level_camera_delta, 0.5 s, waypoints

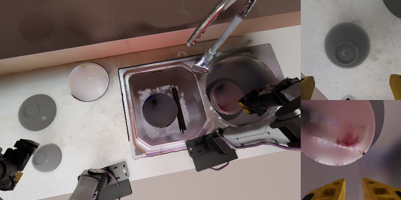R 441 722 142, -11 99 5, 59 11 -80, 19. L -424 562 -82, -15 99 6, 39 0 92, 86. Camera 699, 0 97 23, 100 0 0

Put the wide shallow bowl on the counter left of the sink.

R532502505500500494501 L500500500500500500499
